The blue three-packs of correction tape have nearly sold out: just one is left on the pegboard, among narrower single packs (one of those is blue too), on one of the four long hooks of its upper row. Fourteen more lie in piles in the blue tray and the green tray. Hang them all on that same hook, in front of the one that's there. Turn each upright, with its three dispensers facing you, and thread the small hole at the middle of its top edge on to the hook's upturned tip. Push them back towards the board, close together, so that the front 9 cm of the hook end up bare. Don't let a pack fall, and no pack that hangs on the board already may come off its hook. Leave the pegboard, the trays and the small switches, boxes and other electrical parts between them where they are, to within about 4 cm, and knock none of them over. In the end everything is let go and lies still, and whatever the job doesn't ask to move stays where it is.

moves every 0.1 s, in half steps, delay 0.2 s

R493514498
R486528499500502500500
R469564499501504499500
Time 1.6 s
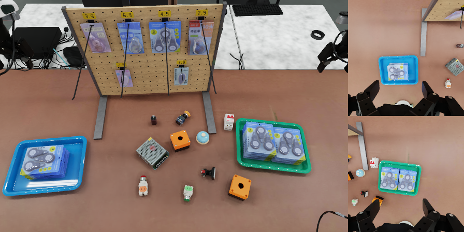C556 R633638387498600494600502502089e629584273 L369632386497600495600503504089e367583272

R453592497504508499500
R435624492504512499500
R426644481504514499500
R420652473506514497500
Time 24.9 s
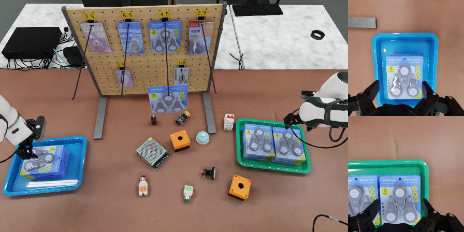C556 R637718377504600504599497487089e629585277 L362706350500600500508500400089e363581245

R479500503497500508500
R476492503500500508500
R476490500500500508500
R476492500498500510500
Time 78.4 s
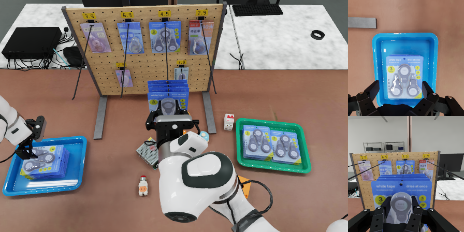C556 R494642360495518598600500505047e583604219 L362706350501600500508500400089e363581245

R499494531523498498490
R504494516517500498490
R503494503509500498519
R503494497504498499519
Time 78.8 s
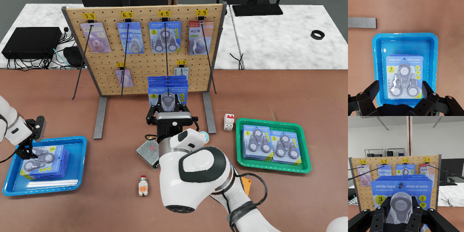C556 R494643367495509600600500505047e575612218 L362706350501600500508500400089e363581245

R503494497501498501519
R503494497500498500512
R504494499
R504494499
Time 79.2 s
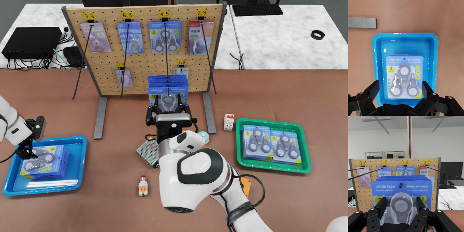C556 R494643367496506600600499504066e573615217 L362706350501600500508500400089e363581245

R504494499
R504494499
R503496497
R503500497
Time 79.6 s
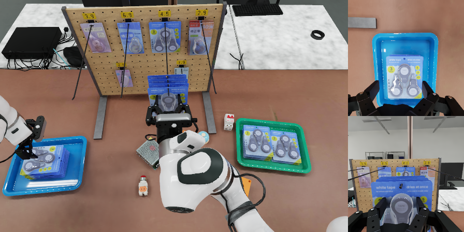C556 R494642368495505600600499505066e573615217 L362706350501600500508500400089e363581245

R502502496
R504504480
R503506465
R515514440494502503500
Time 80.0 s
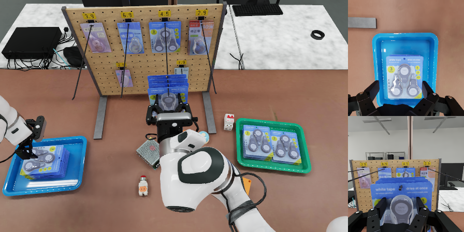C556 R494641368495505600600499505066e573615216 L362706350501600500508500400089e363581245

R530522423491502502500
R574552429474506502509
R613582442459508503509
R645610462442510502517
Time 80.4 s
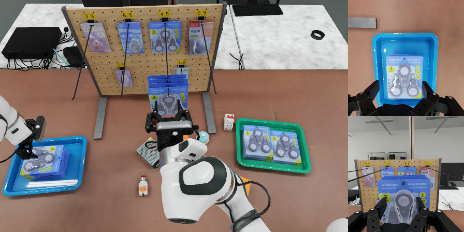C556 R494642360493505600600499507066e578613212 L362706350501600500508500400089e363581245

R658632471431510501509
R655646482424508500514
R646654488422504498507
R637654501422504498506
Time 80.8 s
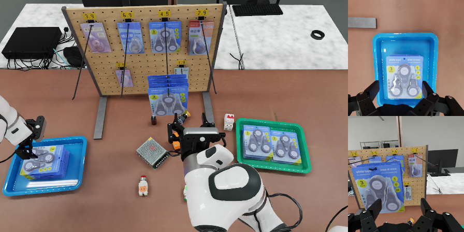C556 R515651354497523597600503502083e593604209 L362706350501600500508500400089e363581245

R631650513425502498500
R625644526428502501500
R623638536431502501500
R619634543432502500500
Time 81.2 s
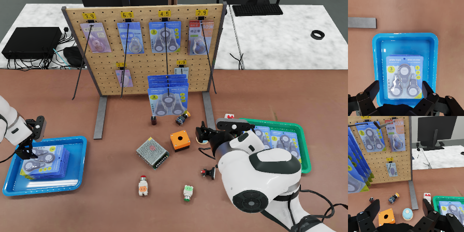C556 R538668357500554584600504497089e609590221 L362706350501600500508500400089e363581245

R616632546433500501500
R611630547433500501500
R611628547435500503500
R610626548436500502500
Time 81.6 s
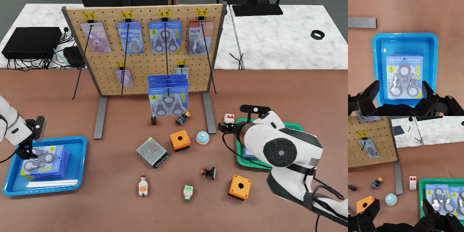C556 R560685365502578563600504492089e619583239 L362706350501600500508500400089e363581245

R610620551436500502500
R605616555436498502500
R602614558436498502500
R590608556442498502500
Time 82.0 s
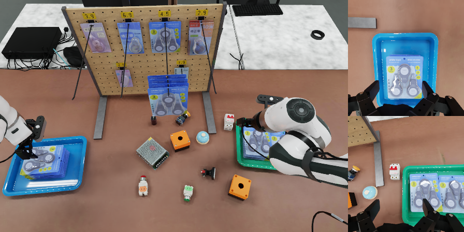C556 R582702373501593537599503488089e624582257 L362706350501600500508500400089e363581245

R577602554446498503500
R548596543459496505500
R524590532467496506500
R498574515477496508500
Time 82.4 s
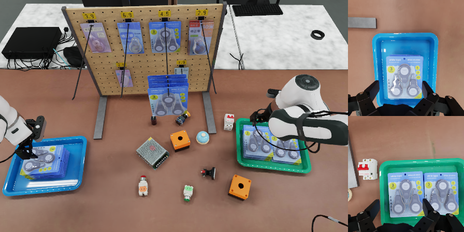C556 R599714379503599514599499486089e623584274 L362706350501600500508500400089e363581245

R483558502483494508500
R476536495488494508500
R475518493491494508500
R475508493491494508500
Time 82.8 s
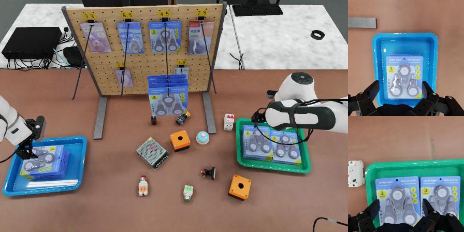C556 R606726384503600503599497485089e622589287 L362706350501600500508500400089e363581245

R475506493493494510500
R475506493493494510500
R476508492491496508500
R479508492493496507500
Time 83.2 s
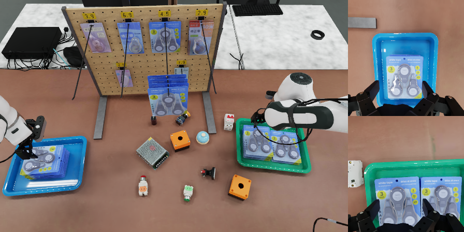C556 R606727384503600503599497485089e622590288 L362706350501600500508500400089e363581245

R483508496496498504500
R492506500
R499504501
hold
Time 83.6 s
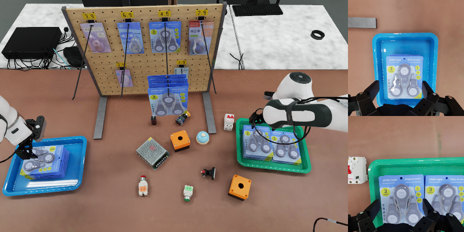C556 R603727383500600500599500487089e621590289 L362706350501600500508500400089e363581245

hold
hold
hold
hold
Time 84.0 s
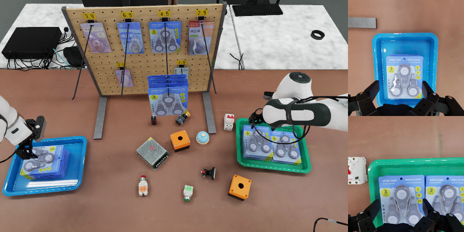C556 R603728383500600500599500487089e621591290 L362706350501600500508500400089e363581245

R500512503500498500500
R501524507
R500544511500496500500
R499560517
R499566517
R499568517
R499548514
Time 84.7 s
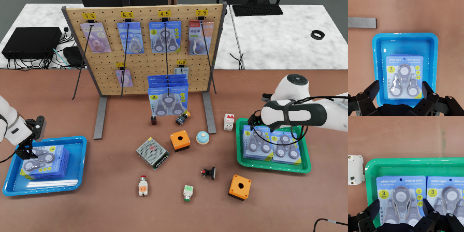C556 R603733383500600498599500489089e621593293 L362706350501600500508500400089e363581245

R500526511
R498508510
R498498510
R498496507504498502460
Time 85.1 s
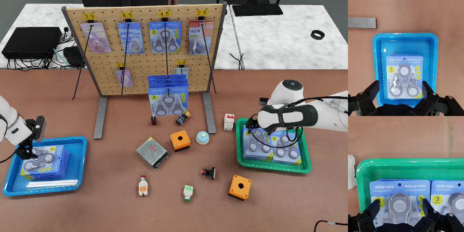C556 R603740384500600498599500489089e620596298 L362706350501600500508500400089e363581245

R500498506504498502460
R500500503503500500460
R501500501503500500460
R500500497501500499460
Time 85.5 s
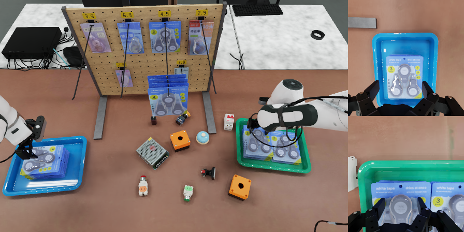C556 R603740385500600499599500489062e620596299 L362706350501600500508500400089e363581245

R502502496500500500460
R502502496500500500460
R502502496500500500460
R502502496500500500460
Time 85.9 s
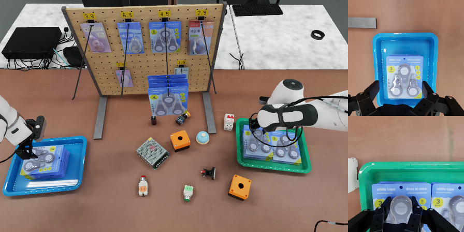C556 R603740386500600500599500489047e620596299 L362706350501600500508500400089e363581245

R502502496
R502502496
R502502496
R502502496
R502502496
R500502494
R500486494
R500470494
R500440494
R502410496
R492388491501500499490
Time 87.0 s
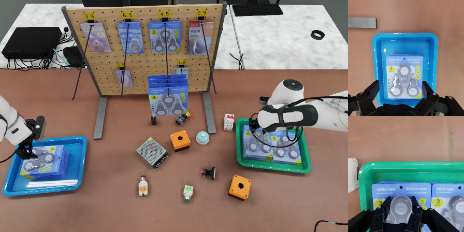C556 R603740386500600500599501489047e620596299 L362706350501600500508500400089e363581245

R484378485504500499490
R449380462517498498490
R420384440530498497490
R394386418540498496490
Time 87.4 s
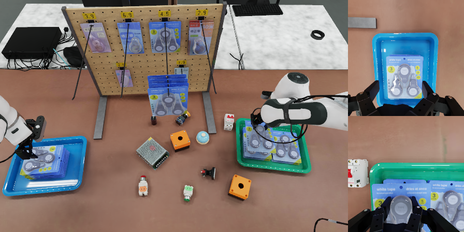C556 R601728386499600502600502490047e621591290 L362706350501600500508500400089e363581245

R381382406547498495490
R380378402550498495490
R384374403551498496490
R386374409551498496490
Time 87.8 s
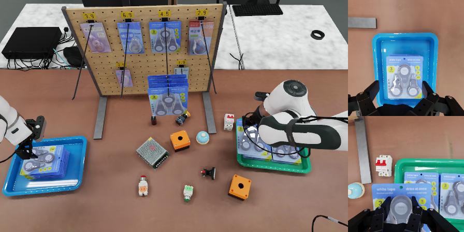C556 R586716379499598518600503492047e621585276 L362706350501600500508500400089e363581245

R387374416554498497490
R387372425554500497490
R391370435557500497490
R390368446560500497490
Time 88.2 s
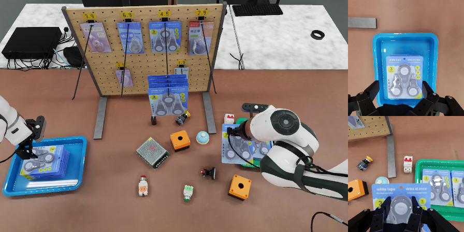C556 R565701364498591541600504496047e622581254 L362706350501600500508500400089e363581245

R389364453560500497490
R387360460562502497490
R381352465562502497490
R372344473565502497490
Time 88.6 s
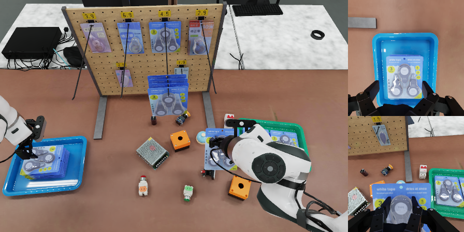C556 R545687351496579562600504500047e619584235 L362706350501600500508500400089e363581245

R367338476567502499490
R359334477568502500490
R355330476568500503490
R359332477566500504490
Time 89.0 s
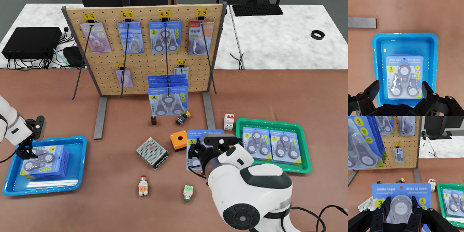C556 R524672342497558582600501503047e612590219 L362706350501600500508500400089e363581245

R364334479566498504490
R388352502556500505490
R410366523549500506490
R437386550537500507490
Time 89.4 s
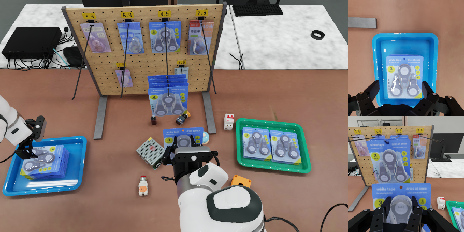C556 R505657337496536593600498506047e602597212 L362706350501600500508500400089e363581245

R455400566529500508490
R464412558522500509490
R467420547519498509490
R466426523518496511490
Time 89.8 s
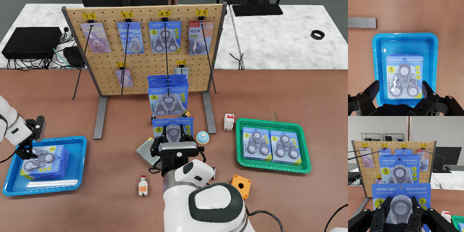C556 R498651344497526597600496504047e593602211 L362706350501600500508500400089e363581245

R467428506517496509490
R468430494517496509490
R469430493517496509490
R471430492517496509490
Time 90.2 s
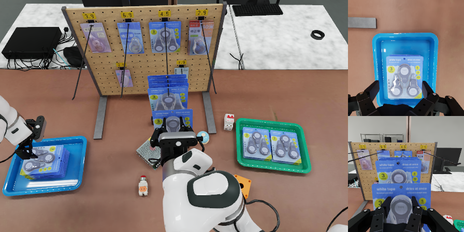C556 R498650349497525597600496504047e590602214 L362706350501600500508500400089e363581245

R472430493517498509490
R479438495515498508490
R492452500511500506490
R501472501508502503490
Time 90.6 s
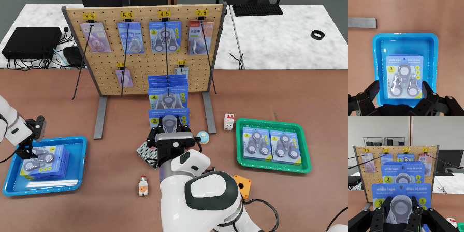C556 R495646348495522597600498506047e590603213 L362706350501600500508500400089e363581245

R506488500
R507498499
R504502499
R504504499
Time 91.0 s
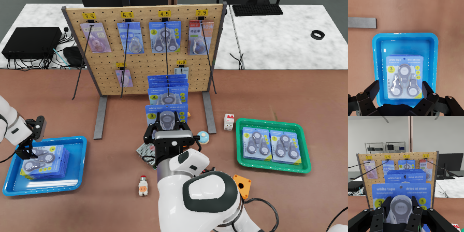C556 R494641348494518598600500506047e589603213 L362706350501600500508500400089e363581245

R504506499
R504508499
R503508500
R503506500
R501506499
R501504499
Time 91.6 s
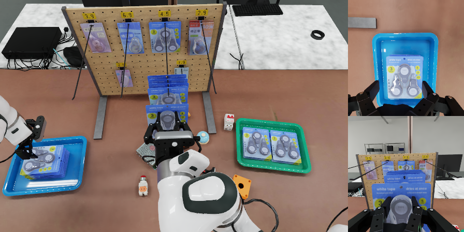C556 R494640348495517598600500505047e589604212 L362706350501600500508500400089e363581245

R500504497
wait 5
R499496514 L500512500
R497494527 L501524499
R496490539 L502548496
R494490549 L503570492
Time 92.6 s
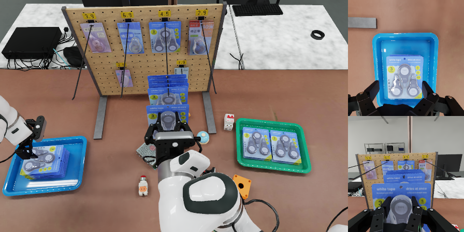C556 R494641348495517598600500505047e589604212 L362706350501600500508500400089e363581245

R487490548 L506584489499498501500
R481490545 L508592488
R479496539 L508584488
R477502534 L507576490
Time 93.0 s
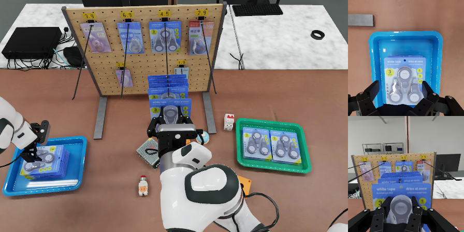C556 R496639354497517598600501503047e587604214 L362715350500600501508501400089e364581252

R481504526 L509562492
R487502518 L507554493
R488500516 L510534493
R488500516 L509518492
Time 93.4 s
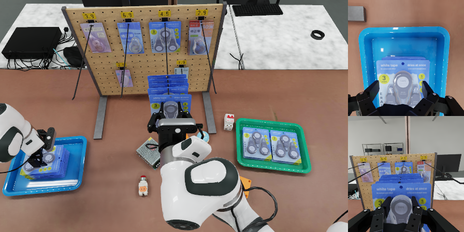C556 R496639357496517599600501504047e586604215 L362726349499600500508500400089e364581262

R488500516 L510506493
R488500516 L509498495
R488500516 L509496495
R488500516 L509496495
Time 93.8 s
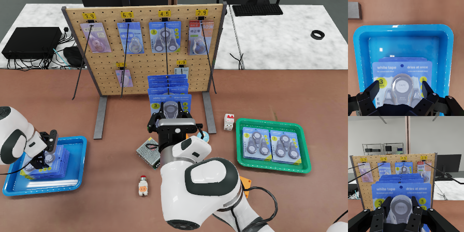C556 R496639357496517599600500504047e586604215 L361730349499600499507499400089e365582267

R491500517 L509496495
R494502508 L507496493
R494504497 L505496493
R495500491 L502496493
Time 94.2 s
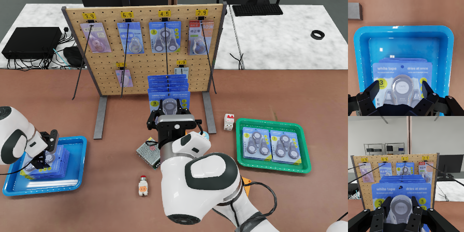C556 R496639359495517598600500505047e585604217 L362730349499600499508499400089e365582267

R496500490 L500496494
R499500490 L500494497
R502500493 L500494497
R503500494 L499494499
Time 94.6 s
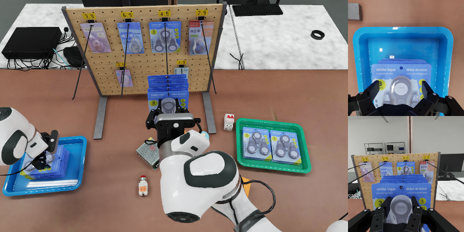C556 R495639360494518598600500506047e584604218 L363731349500600499509499400089e365582267

R504500496 L499496499
R504502496
R504502499
R504502499
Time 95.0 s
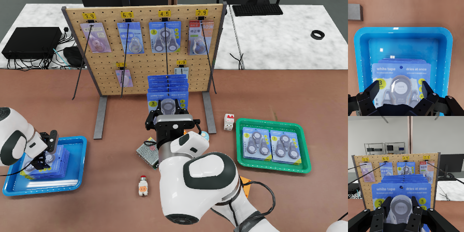C556 R494639359494517598600500506047e585604218 L363730349500600500509500400089e365581265

R504502502
R504502502
R503502500
R503502500
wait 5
R500502506 L500502500499500499460
R498506513 L500502500499500499460
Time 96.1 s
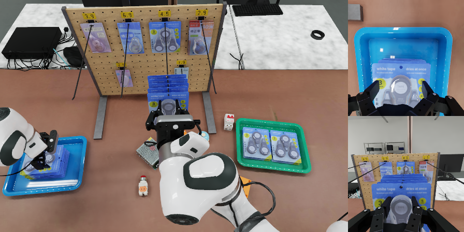C556 R495639359495518598600500505047e585603218 L363730348500600500509500400089e364581265

R496506525507500502490 L500502500500500500460
R494506538514500501490 L500502500500502500460
R491504549520500501490 L500502500500502500460
R486500553527500503490 L500502500500500500460
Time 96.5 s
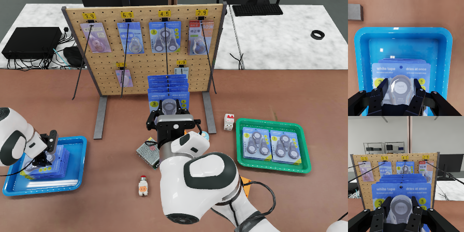C556 R495640360495518598600499505047e584604218 L363730348500600500510500400052e364581265

R490496542525500501490 L500502500500500500460
R492496529523500501490 L500502500500500500460
R494496520518500499519 L500486500500500500460
R494496514515500502519 L500470500
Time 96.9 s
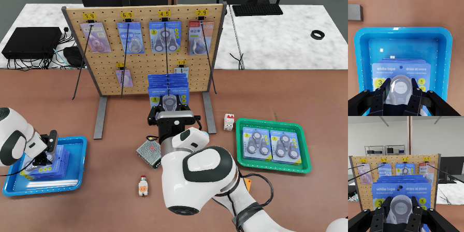C556 R495641365494513599600499506047e580607219 L363730348500600500509500400047e364581265

R494498497513500502519 L513440499503496497490
R494500481510500502513 L524410500506494495490
R506508454507500502500 L570390496518482487490
R520516430503502503500 L608380490529470479490
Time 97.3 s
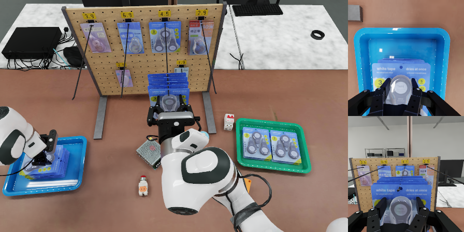C556 R495640365495510599600499505065e578609217 L363727348501600499509499400047e364581262

R569540434490504504507 L641384479537462472490
R613562445477506505507 L654392467540458469490
R649582461463508507514 L654396464542454469490
R663600470452508506507 L649398467542452469490
